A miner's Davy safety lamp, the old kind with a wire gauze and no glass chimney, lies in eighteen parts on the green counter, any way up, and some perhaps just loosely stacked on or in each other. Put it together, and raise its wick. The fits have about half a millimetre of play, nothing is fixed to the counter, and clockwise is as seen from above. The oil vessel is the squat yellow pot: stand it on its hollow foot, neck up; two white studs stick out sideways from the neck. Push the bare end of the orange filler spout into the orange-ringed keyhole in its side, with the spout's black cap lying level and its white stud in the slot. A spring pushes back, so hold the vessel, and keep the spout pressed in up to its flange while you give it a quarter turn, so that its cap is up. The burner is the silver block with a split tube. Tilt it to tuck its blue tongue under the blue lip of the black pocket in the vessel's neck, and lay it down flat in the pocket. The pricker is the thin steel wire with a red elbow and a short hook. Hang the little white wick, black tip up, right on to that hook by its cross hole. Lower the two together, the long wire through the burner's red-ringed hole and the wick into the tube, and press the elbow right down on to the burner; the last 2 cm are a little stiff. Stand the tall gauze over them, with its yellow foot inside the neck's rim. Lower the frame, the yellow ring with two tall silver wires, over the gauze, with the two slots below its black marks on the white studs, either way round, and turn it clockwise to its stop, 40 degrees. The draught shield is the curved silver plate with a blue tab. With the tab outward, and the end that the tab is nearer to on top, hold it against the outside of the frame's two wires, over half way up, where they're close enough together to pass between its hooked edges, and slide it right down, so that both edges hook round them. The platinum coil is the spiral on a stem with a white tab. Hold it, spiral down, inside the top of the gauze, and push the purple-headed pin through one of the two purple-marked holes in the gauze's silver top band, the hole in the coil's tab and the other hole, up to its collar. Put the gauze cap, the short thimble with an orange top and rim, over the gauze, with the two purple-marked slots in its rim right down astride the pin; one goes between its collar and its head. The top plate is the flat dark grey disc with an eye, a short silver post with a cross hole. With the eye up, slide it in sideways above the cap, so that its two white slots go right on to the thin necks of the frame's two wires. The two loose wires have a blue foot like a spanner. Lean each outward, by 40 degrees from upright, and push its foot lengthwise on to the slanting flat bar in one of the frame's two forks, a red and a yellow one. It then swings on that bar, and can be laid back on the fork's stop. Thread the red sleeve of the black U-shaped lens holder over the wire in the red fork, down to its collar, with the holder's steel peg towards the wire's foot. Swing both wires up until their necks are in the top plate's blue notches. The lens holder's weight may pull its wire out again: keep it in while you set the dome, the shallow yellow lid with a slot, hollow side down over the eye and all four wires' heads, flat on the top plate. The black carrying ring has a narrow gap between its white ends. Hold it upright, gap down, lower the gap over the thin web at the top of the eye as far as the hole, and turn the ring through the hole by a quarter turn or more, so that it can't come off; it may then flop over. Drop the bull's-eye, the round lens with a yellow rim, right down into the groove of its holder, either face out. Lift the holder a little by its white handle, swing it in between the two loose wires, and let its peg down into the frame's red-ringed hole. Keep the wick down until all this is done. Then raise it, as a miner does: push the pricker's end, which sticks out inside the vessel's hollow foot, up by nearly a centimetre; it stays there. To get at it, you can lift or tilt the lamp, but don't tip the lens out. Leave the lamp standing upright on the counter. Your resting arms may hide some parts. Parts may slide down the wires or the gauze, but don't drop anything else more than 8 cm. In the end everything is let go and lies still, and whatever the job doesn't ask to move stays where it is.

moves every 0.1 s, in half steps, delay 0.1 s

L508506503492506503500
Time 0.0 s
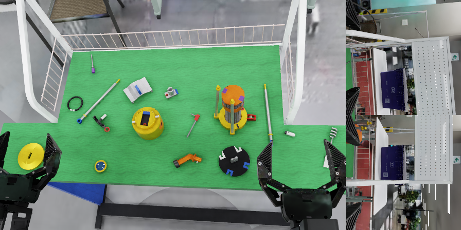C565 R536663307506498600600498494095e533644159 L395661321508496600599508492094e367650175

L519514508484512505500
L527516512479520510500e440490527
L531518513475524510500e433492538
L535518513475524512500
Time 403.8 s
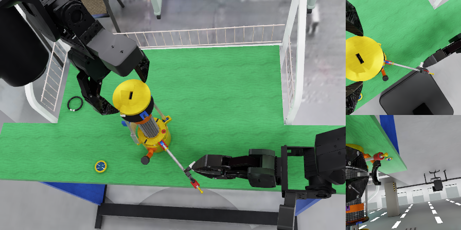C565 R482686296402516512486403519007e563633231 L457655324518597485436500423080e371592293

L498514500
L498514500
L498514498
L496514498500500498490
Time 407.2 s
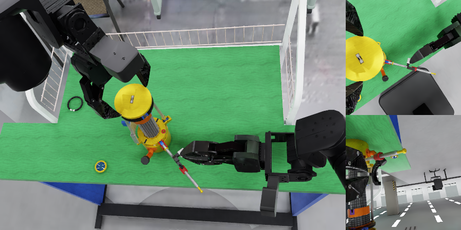C565 R474689306402514512488402518007e556637241 L456659324518597485436500423080e370594293

R493504509
R493504511
R493504509
R493504509
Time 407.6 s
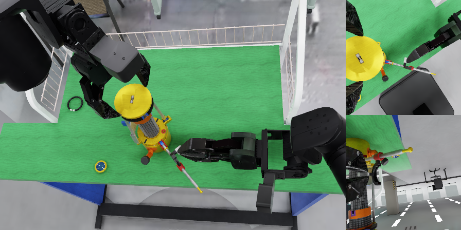C565 R473689308402514512488402518007e554637243 L456659324518597485436500423080e370594293

R491504509e493494517
R493504509e493494517
R499502506
hold
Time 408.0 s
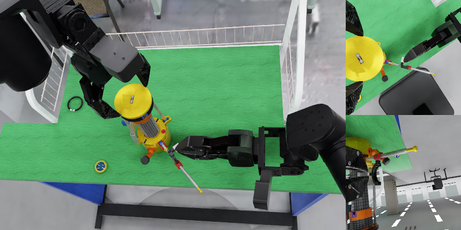C565 R472690309402514512488402518007e553637245 L456659324518597485436500423080e370594293

hold
hold
R500500502492502503495
R500498504482504505495
R501498508474506506495
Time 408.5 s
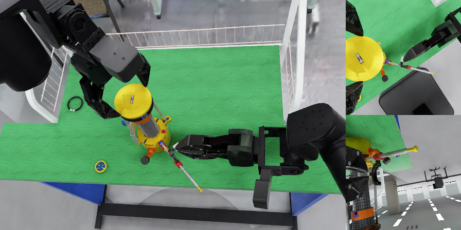C565 R472689309402513513491404527007e552637246 L456659324518597485436500423080e370594293

R503498510470508506495
R503498510470510506495
R503500510472510506495
R501500508472510506495
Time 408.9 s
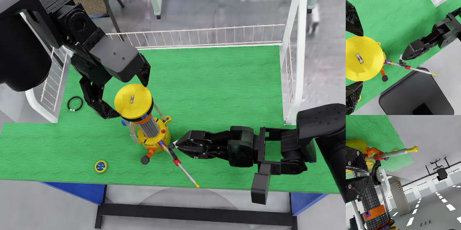C565 R472689311402511517498412547007e550638247 L456659324518597485436500423080e370594293

R501500508470510506495
R502502506472512506495e513492491
R500502506472512504495e523488486
R498502502472512504495
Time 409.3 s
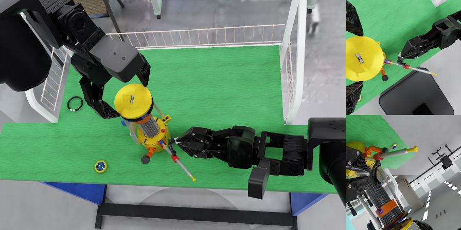C565 R473689314403511523506422562007e552638245 L456659324518597485436500423080e370594293

R496500500472512504495
R498500500472514504495
R496500498474514504495
R496500498474514504495
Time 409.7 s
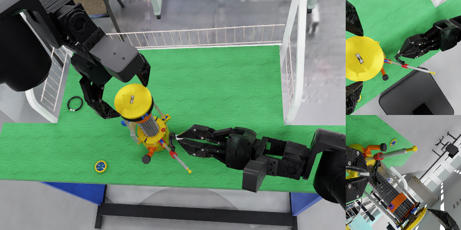C565 R473689315406514532517438576007e559634239 L456659324518597485436500423080e370594293

R496500498474514504495
R496500498474516504495
R496500498474516502495
R494498497474518502495
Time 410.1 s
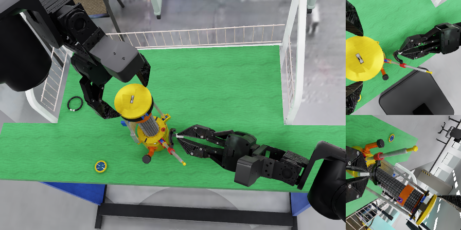C565 R474689316411520541528453584007e564629234 L456659324519597485436500423080e370594293

R494498497476518502495
R494496497476518502495
R494496497476518500495
R494496497478518500495
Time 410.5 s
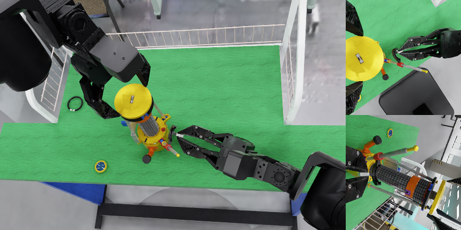C565 R474689317417527549540467586007e568625230 L456659324519597485436500423080e370594293

R494494497478518500495
R494496497478520498495
R494494497480520498495
R494494495480520498495
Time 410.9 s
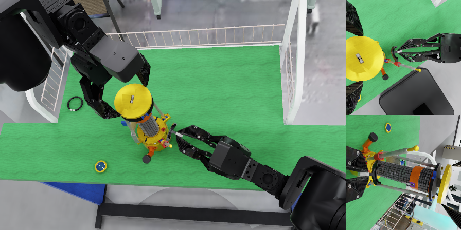C565 R473689317426536556553480583007e571620227 L456659324519597485436500423080e370594293

R494494497480520496495
R492492499482520496495
R492490499482522496495
R492490497482522496495
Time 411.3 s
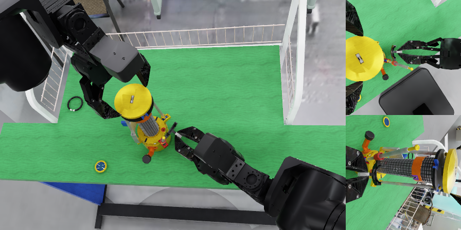C565 R473690316437548561566491575007e572618227 L456659324519597485436500423080e370594293

R492490499483520493495
R490490501483522493495
R490490501483522493495e488514521
R490490499485520491495e484518525
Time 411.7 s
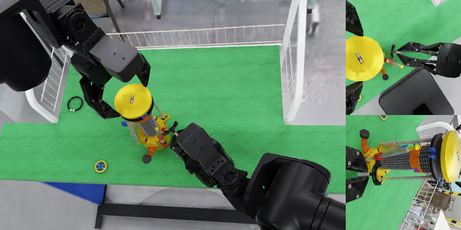C565 R473689316451560564578496563007e571618231 L456659324519597485436500423080e370594293

R490488499485522491495
R492492501492512495495
R494492502
hold
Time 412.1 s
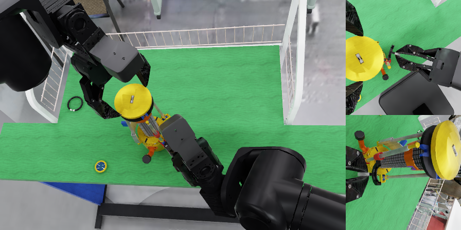C565 R471688316460566564583497555007e568620235 L456659324519597485436500423080e370594293

hold
hold
L500500502500498500490
hold
L500500502500496500490
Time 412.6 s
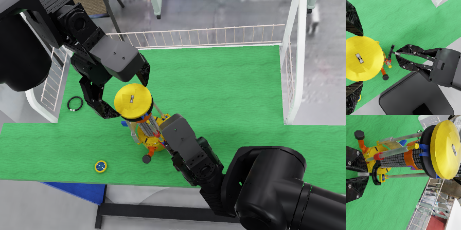C565 R471688316460566564583497555007e568620235 L456659324518597485437500422080e370594293

L498500500500494500490
L500500500
L500498500500496500490
L500498502
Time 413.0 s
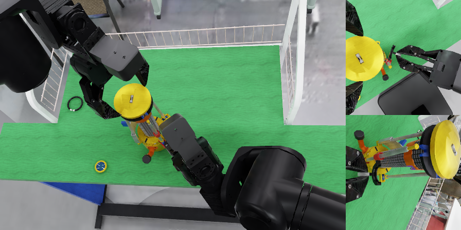C565 R471688316460566564583497555007e568620235 L456659324519597485440500420080e370594293

L500498500500496500490
L500500502
L500500500500496500490
hold
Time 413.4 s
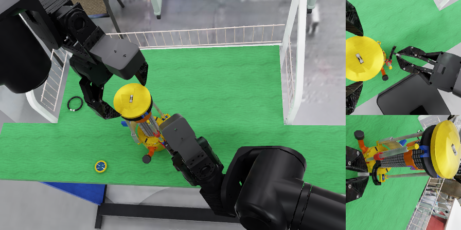C565 R471688316460566564583497555007e568620235 L456659324519597486442499418080e370594293

hold
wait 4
R500500502
R498500502498500500495
R498500502496500498495
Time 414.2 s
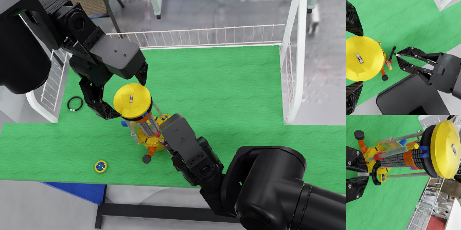C565 R471688316460567563583498555007e568620235 L456659324519597486442499418080e370594293

R498500504
R500498506498500500495
R500500504496500498495
R500498506
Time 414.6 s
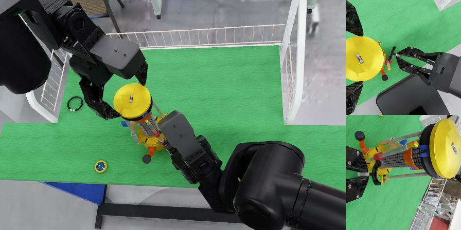C565 R471688316461569561583498556007e568620237 L456659324519597486442499418080e370594293

R499498506496500500495
R500500504
R499498506498500498495
R498500504496500496495
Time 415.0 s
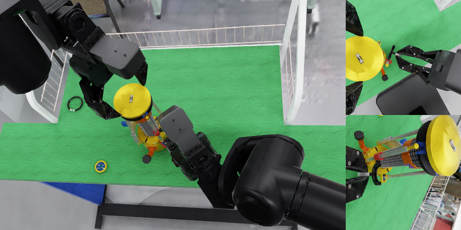C565 R471688316461571559583499556007e567619239 L456659324519597486442499418080e370594293

R499498506
R500498506498502498495
R500500502498500496495
R499498506498500496495
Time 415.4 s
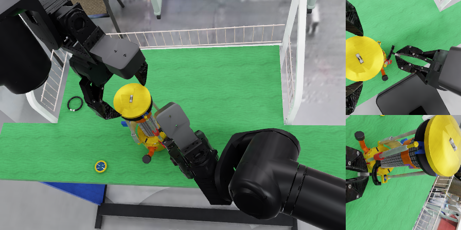C565 R471688317463573557583499556007e566619241 L456659324519597486442499418080e370594293

R499498506
R499498506498500498495
hold
R499498506498500496495
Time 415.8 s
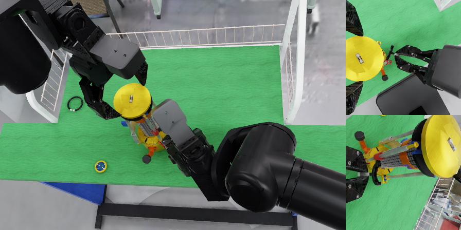C565 R470687317463574556583499556007e565619242 L456659324519597486442499418080e370594293

hold
R499496506
hold
hold
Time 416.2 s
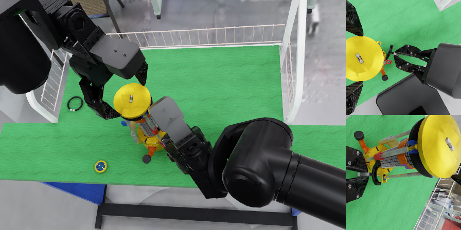C565 R470687318465575555583498556007e564619244 L456659324519597486442500418080e370594293

hold
L500502500
L500504502
L498506502
L498506500
L498506500
L498508502
L498508500
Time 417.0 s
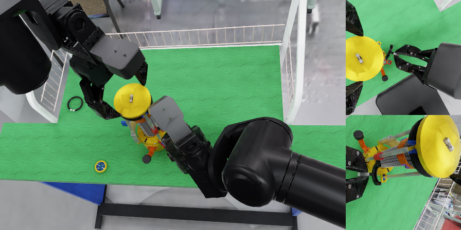C565 R470687318465575555583498556007e564619244 L456660324519597486442500418080e370595293

L498508498
L498506500
L498508500
L500508500
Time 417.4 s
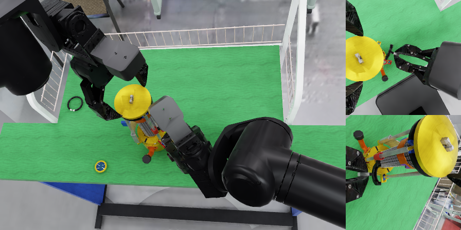C565 R470687318465575555583498556007e564619244 L456661324520597486443500418080e370595293

L500506500
L500508500
L502510500
L500508500
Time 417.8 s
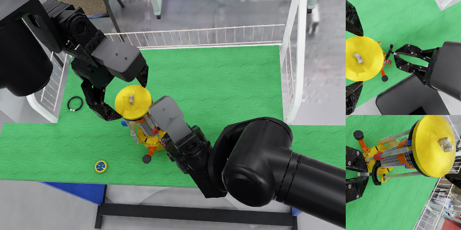C565 R470687318465575555583498556007e564619244 L456662324520597486443500418080e370595293

L500504500
L500504500
L500504500
L500504500
L500504500
L500504498
L498504498
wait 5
L500502500500500500514
L500500502500500500514
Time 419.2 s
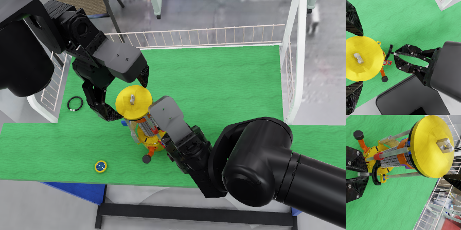C565 R470687318465575555583498556007e564619244 L456662325520597486443500418080e370596293

L500500502500500500512
L502496502500500500507
L502496502
L502496502
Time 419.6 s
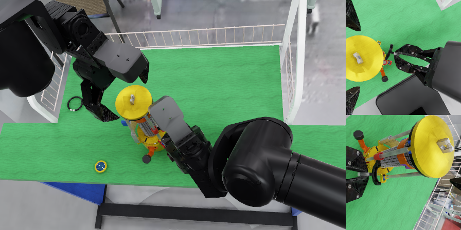C565 R470687318465575555583498556007e564619244 L456663324519597486442499418093e370596293

L500496502
L500496502
L500496502
L500496502
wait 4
R500500500500500500514
R500500500500500500509
R500500500500500500507
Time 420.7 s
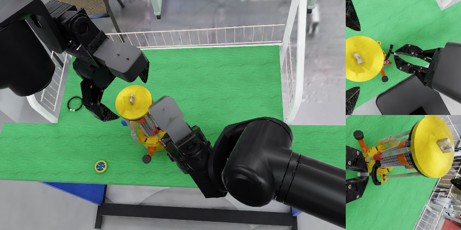C565 R470687318465575555583498556013e564619244 L456662325519597486442499418093e370596293

hold
hold
hold
hold
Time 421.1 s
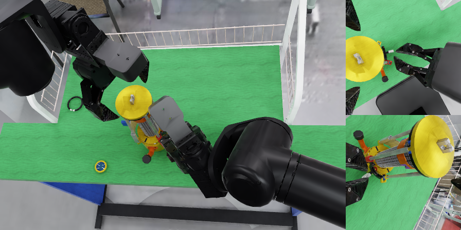C565 R470687318465575555583498556014e565618243 L456662325519597486442499418093e370595293

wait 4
R507484487 L496478502
R514468477 L492456505
R520462474498502502500 L483464513504500500500
R524464476 L473484518508500501500
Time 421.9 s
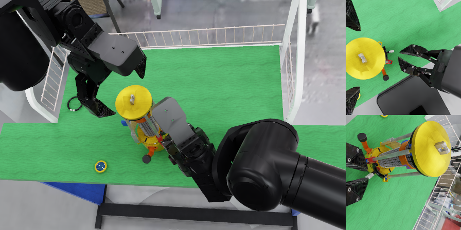C565 R474682314465576555584500555014e568615238 L454656327519597488442501418093e368593292

R534470479497504510500 L462516521510502503500
R541474481493508517500 L454540524512504503500
R547480482491510517500 L450552522512504505500
R541480481491508517500 L452552520511504507500
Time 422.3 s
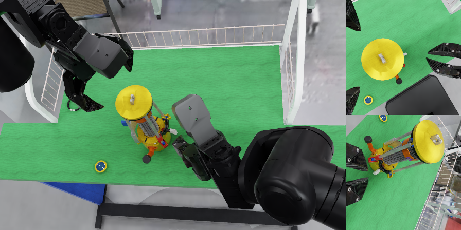C565 R481677311460574554586510551014e573609230 L446662332517598496441507420093e363594290

R543480480489510517500 L452550522510504505500
R543478480490510519500 L450552522510502505500
R527486488495506510500 L469534511504500504500
R525490488495506510500 L471534510502502506500
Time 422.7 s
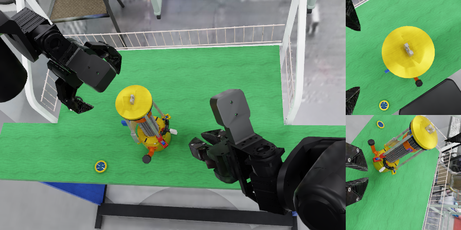C565 R489672307454573551587523544014e577601217 L437670337513599503438510422093e357597287

R525484482491506517500 L458542522507504507500
R539482485489510517500 L446554525507502509500
R523490492493506511500 L467534513502500506500
R524492494495506510500 L469534513502502506500e491520493
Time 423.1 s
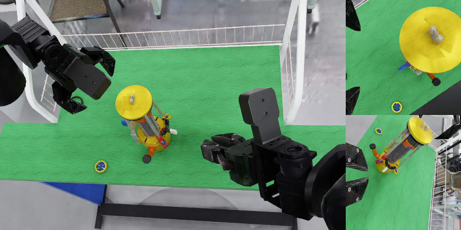C565 R494670305450571550586533539014e578596211 L429677340508599506437510423093e355599286

R523488488491508517500 L458542522505504508500e489522493
R533490487489512517500 L446554521503502510500
R519496490493506511500 L467532513502502506500
R517498491495506510500 L467532513503502508500
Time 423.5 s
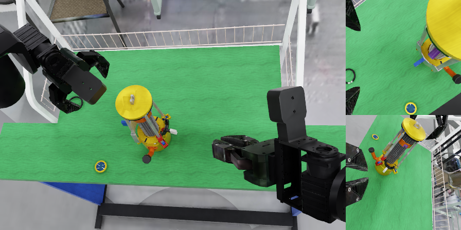C565 R499666303445567549583545532014e578592205 L421685345503599510434510426093e354602285

R519494486491508517500 L456542524505506512500
R527494486489510517500 L446552525503506514500
R517498493495506510500 L467534513501502508500
R508504495 L469532515503502508500
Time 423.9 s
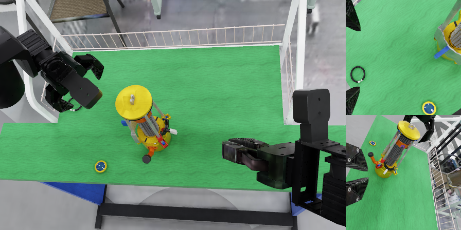C565 R502665301441564549580554526014e578590201 L413692349496599513431507428093e354603285

R500504496 L460540523505506512500
R500502498 L450548520503506514500
L467534513501504508500
L473528510500504506500
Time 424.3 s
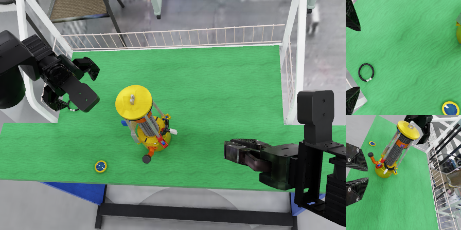C565 R502665301441564549580554526014e578590201 L406698354490598516428504431093e355604286

L473526514503504508500
L475526510501502508500
L481522508500502506500
L483518507e502514498
